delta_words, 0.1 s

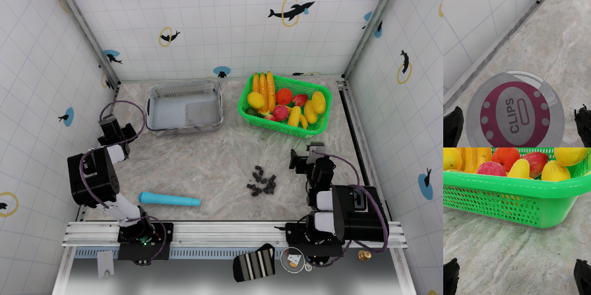R 277 900 471, -5 36 93, 100 8 2, 92. L -488 892 575, -41 59 69, 86 0 51, 91. Camera 971, -5 87 49, 100 5 0

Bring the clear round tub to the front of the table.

R right 0 tipaway 0 L left 2 up 4 away 7 tipaway 1 cw 1 open 1
